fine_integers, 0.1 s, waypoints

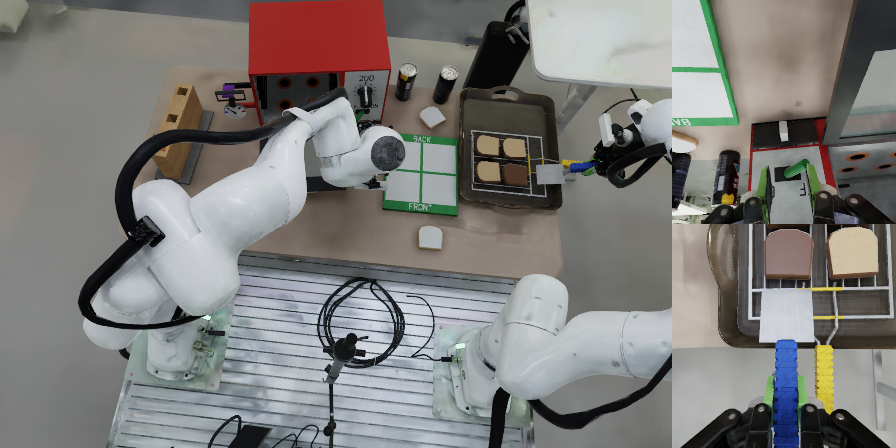R 480 -630 106, 0 39 -92, 100 1 0, 20. L 489 -30 138, 62 12 -77, -18 98 1, 32. Camera -209 -9 1170, 39 3 -92, 11 -99 2
47995,-63010,10595,-19936,-20055,-4026,1984,48877,-3046,13763,-2149,24494,854,3208

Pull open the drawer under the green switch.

48007,-62998,10589,-19992,-20049,-4060,37,51054,-3127,10162,-2335,24645,650,3191
